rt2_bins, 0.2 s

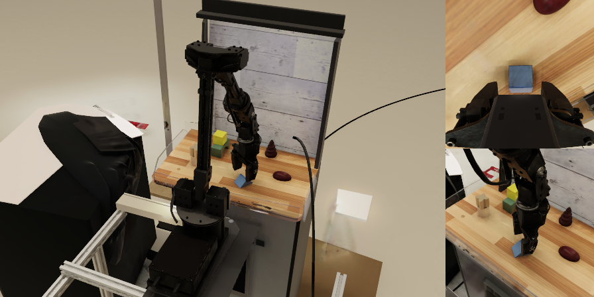R 240 -6 37, -1 0 -100, -60 -80 1, 50. Camera -589 -269 723, 76 29 -58, 36 -93 0

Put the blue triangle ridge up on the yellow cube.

0 128 127 124 128 128 128 24
